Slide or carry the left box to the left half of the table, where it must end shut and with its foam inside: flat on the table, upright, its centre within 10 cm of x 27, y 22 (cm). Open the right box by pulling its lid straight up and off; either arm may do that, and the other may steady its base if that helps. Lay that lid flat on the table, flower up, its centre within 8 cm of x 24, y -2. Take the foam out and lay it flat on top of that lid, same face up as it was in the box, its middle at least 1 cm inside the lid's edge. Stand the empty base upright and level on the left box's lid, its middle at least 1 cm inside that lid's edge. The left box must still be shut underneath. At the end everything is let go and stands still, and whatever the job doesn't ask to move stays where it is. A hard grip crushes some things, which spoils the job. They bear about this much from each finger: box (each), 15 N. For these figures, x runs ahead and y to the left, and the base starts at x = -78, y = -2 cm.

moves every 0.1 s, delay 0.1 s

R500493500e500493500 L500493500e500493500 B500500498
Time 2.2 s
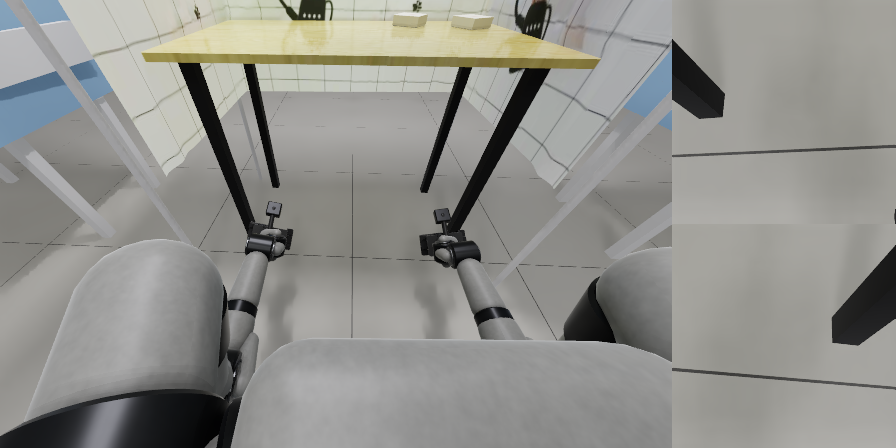C547 R588663383516566574598478499089e574609267 L446659387487564575597524497089e455608268

R501486499e500486499 L498482501e499485501
R501481499e500480499 L498477501e499480501
R501479500e500478500 L498476501e500478501
R501478500e500478500 L498476501e500477501
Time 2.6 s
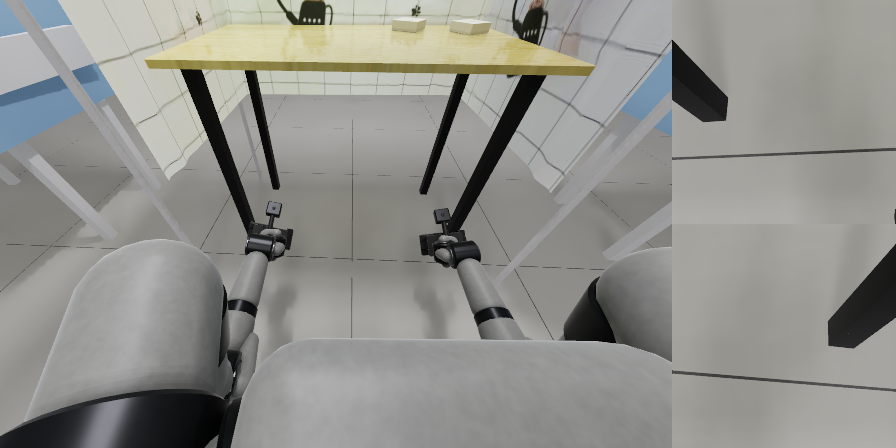C546 R591660385516566573598478498089e577606269 L449656390487564575597524497089e457605271

R501478499e500478499 L498475501e499477501
R501479499e500478499 L498475501e499477501
R501479499e500478499 L498475501e500477501
R501478499e500478499 L498476501e500477500
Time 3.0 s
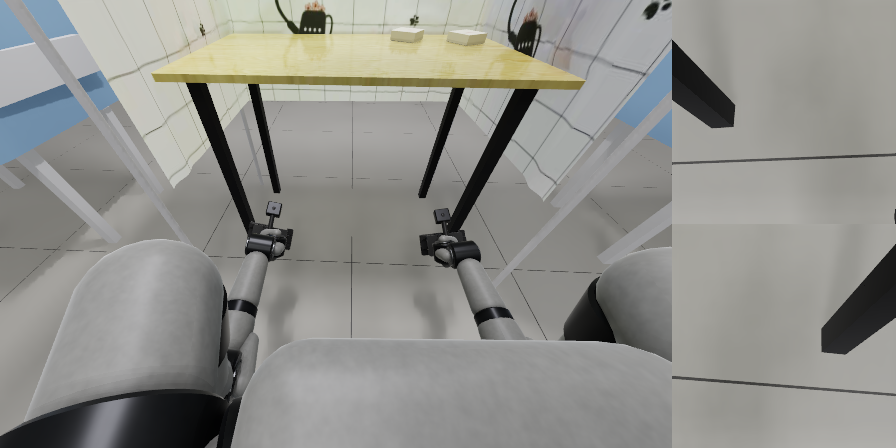C546 R586659384516566574598478499089e573605268 L444655387486564575597524497089e454604269

R501479499e500478499 L498475501e499477501
R501478500e500478500 L498475501e499477501
R501478500e500478500 L498476501e499477500
R501478499e500478499 L499476501e500477501
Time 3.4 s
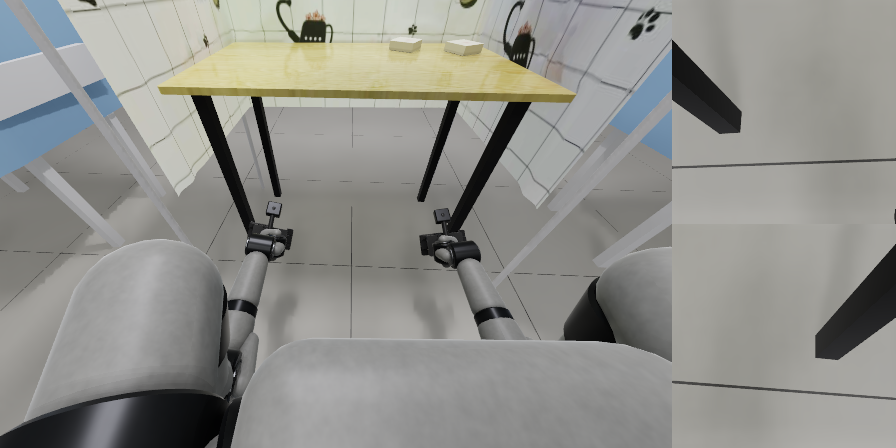C546 R591658382516566573598478498089e577604266 L449654386487564575597524497089e457603268

R501478499e500478499 L498475501e500477500
R500478499e500478499 L498475501e500477500
R501479499e500478500 L498475501e499477500
R501478500e500478500 L499475501e499477501
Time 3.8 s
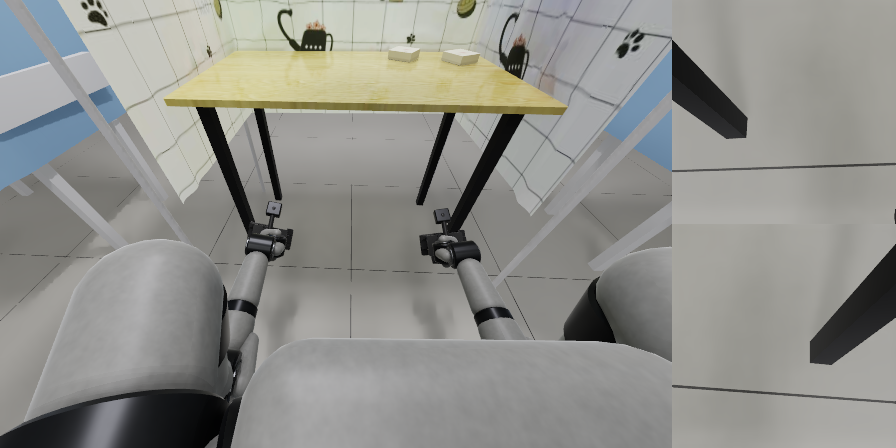C546 R587655386516566574598478498089e574601269 L445651390487564575597524497089e454600271

R501478500e500478500 L498475501e500477501
R501478499e500478499 L498476501e500477500
R501478499e500478499 L498475501e499477501
R501478499e500478500 L498475501e499477501
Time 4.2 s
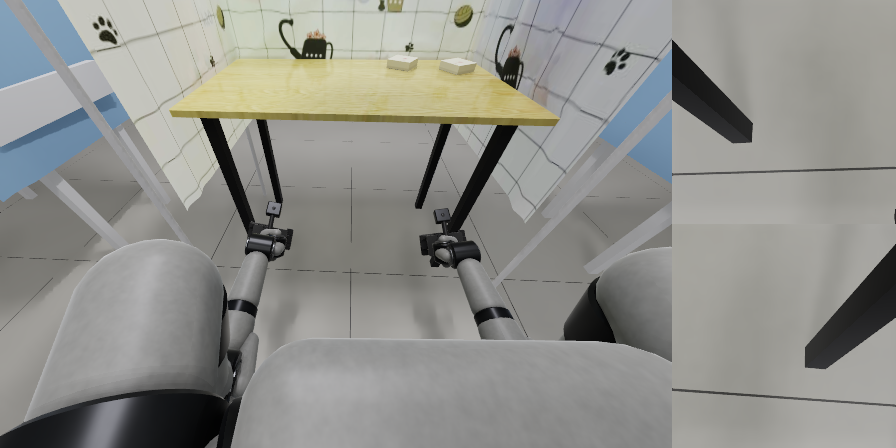C546 R589661383516566574598478498089e576607266 L447657387487564575597524497089e456606268

R501478500e500478500 L498475501e499477500
R501478500e500478500 L499475501e500477501
R501478500e500478500 L498476501e500477500
R500478499e500478500 L498476501e499477501
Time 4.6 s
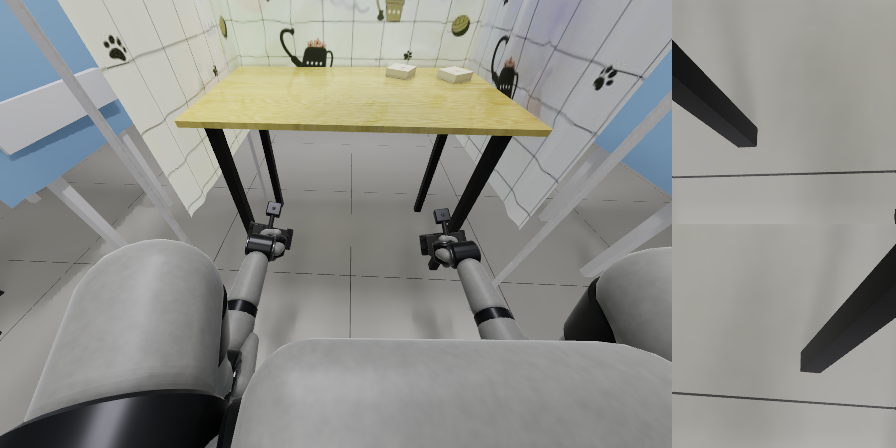C547 R588658382517566573598478497089e574604266 L446654387487564575597524496089e454603269

R500478499e500478499 L498475501e499477501
R501478499e500478500 L498475501e499477500
R501478500e500478500 L498476501e500477500
R501478500e500478500 L498475501e500477500
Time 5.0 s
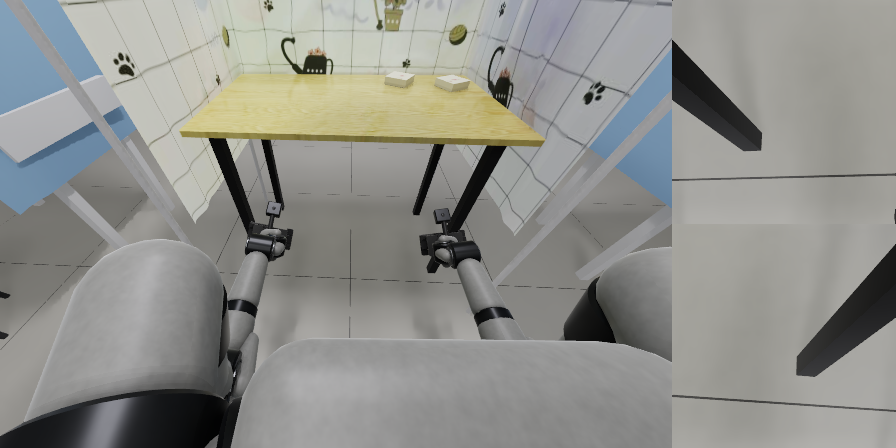C546 R586661387516566574598478499089e573607270 L444657389486564575597524498089e453606271

R500478500e500478500 L498475501e499477500
R500478500e500478500 L499475501e500477500
R501478500e500478500 L498475501e500477500
R500478499e500478499 L498476501e499477500
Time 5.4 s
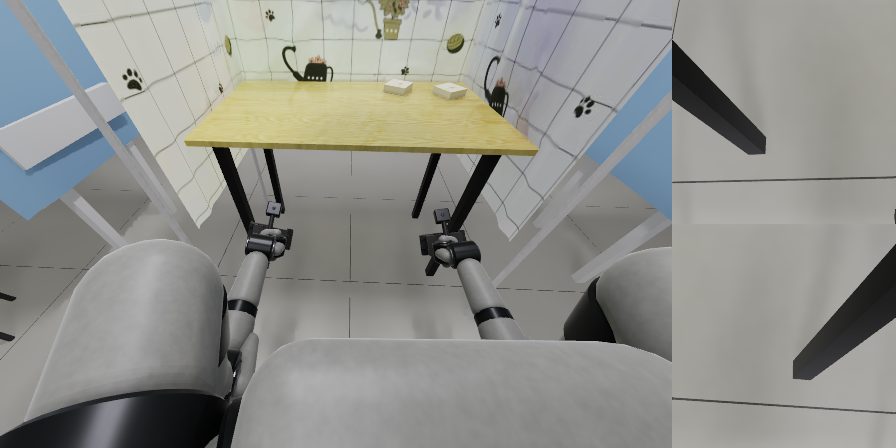C547 R586662383517566573598478498089e572608267 L444658388487564575597524496089e452607270

R500478499e500478499 L498475501e499477501
R501478500e500478500 L498475501e500477500
R501478500e500478500 L498475501e500477500
R500478500e500478500 L498475501e499477501
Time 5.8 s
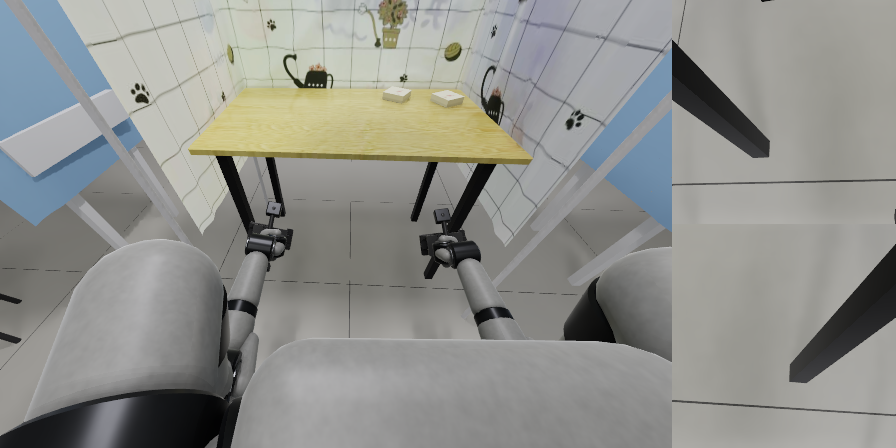C547 R587658381516566574598478498089e574604265 L445654385487564575597524497089e454603267

R500478499e500478499 L498475501e499477501
R500478499e500478499 L498476501e500477501
R501478499e500478500 L498476501e500477501
R501478500e500477500 L498475501e499477501
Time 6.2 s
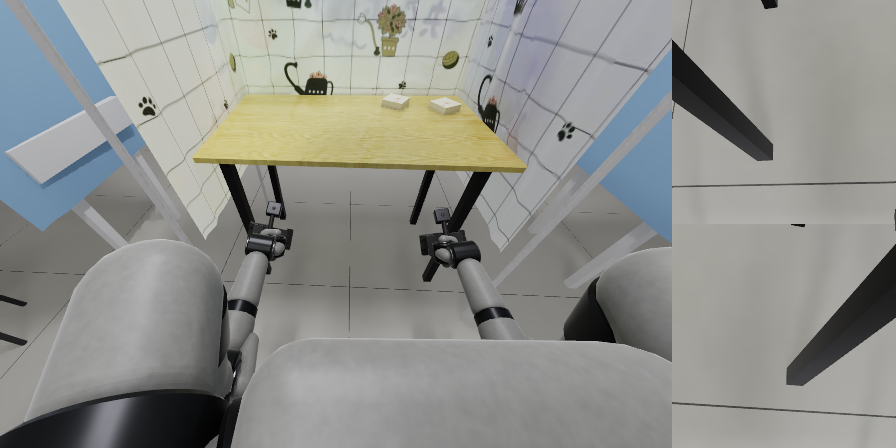C547 R589658381516566573598478498089e574604264 L447654385487564575597524496089e455603267

R501478500e500478500 L498475501e499477501
R500478500e500478500 L498475501e500477501
R500478500e500478500 L498475501e500477500
R500478500e500478500 L498475501e499477501
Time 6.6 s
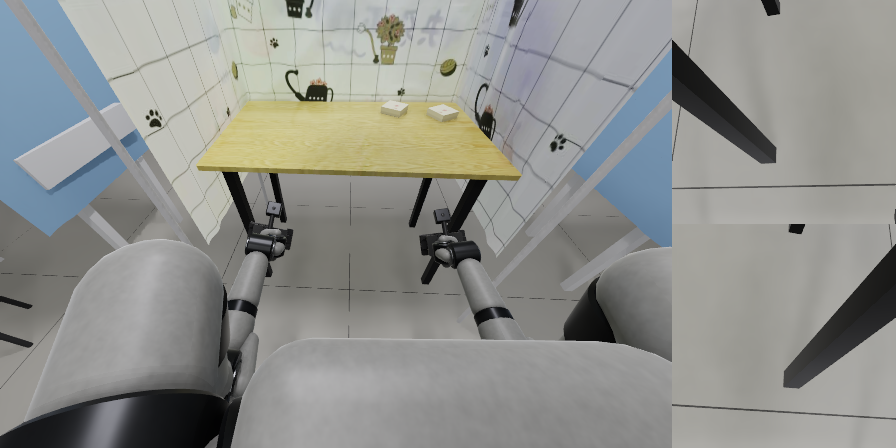C546 R588658383516566573598478498089e574604266 L446654387487564575597524496089e454603269

R500478499e500478500 L498475501e499477501
R500479499e500478499 L498476501e500477501
R500478500e500478500 L498476501e500477500
R501478500e500478500 L498475501e499477501
